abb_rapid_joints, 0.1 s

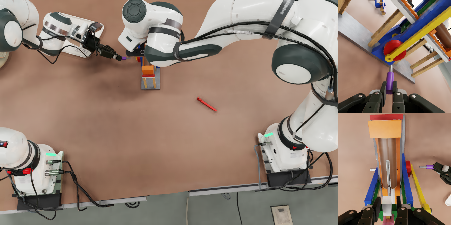R joints 62 22 -5 -104 -26 134 -102, 424 20 215, 37 -3 -93, 7 100 -1, 30. L joints -12 46 -2 -106 -67 104 101, 457 168 50, -42 -83 -36, -70 5 71, 14. Camera -210 -24 1088, 33 -2 -94, -9 -100 -1
T_ROB_R: MoveAbsJ [61.6,21.9,-4.7,-103.6,-25.6,133.6,-102.1], vmax, fine, tool0;
T_ROB_R: g_MoveTo 30.1;
T_ROB_L: MoveAbsJ [-12.5,45.5,-2.0,-105.7,-67.3,104.1,101.3], vmax, fine, tool0;
T_ROB_L: g_MoveTo 14.1;

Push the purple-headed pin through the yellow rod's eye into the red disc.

T_ROB_R: MoveAbsJ [61.6,21.4,-4.6,-103.4,-25.4,133.2,-102.5], vmax, fine, tool0;
T_ROB_R: g_MoveTo 0.0;
T_ROB_L: g_MoveTo 0.3;
